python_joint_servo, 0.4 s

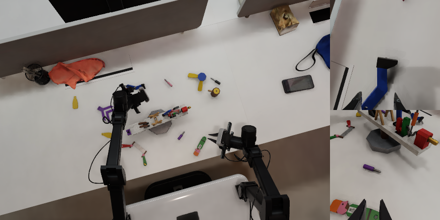R joints -10 75 32 -9 -58 -48, 292 -204 110, 45 78 -44, 87 -50 -1, 16. L joints -15 142 121 -22 17 64, 613 92 57, 57 -46 -68, -82 -23 -52, 34. Camera 277 27 1353, 16 -4 -99, -26 -97 0
right.servo_j([-0.176, 1.309, 0.554, -0.154, -1.008, -0.841])
right.gripper.move(0.016)
left.servo_j([-0.263, 2.486, 2.106, -0.390, 0.298, 1.113])
left.gripper.move(0.034)

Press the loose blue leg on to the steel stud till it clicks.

left.servo_j([-0.271, 2.565, 2.198, -0.403, 0.291, 1.105])
left.gripper.move(0.036)
